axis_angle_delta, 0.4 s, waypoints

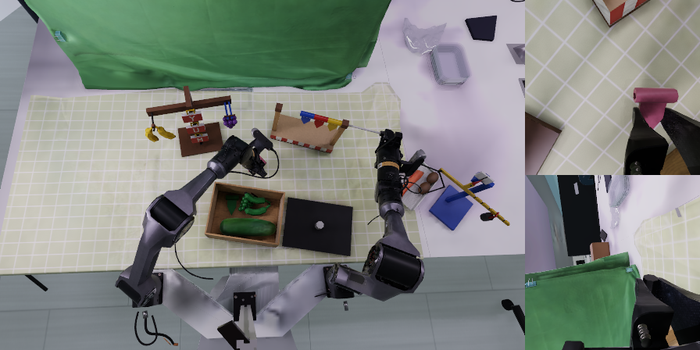R 416 -450 187, 90 -27 -34, -33 9 -94, 17. L 378 -42 43, 13 -24 -96, -77 -64 6, 29. Camera 22 1 1045, 30 -7 -95, -4 -100 6

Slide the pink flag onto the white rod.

right position: 0.1 0.2 0.0; rotation: 0.01 -0.27 0.96 0.3; gripper: 1.1
left position: 2.9 -10.8 3.1; rotation: -0.81 -0.58 -0.04 28.4; gripper: 1.9
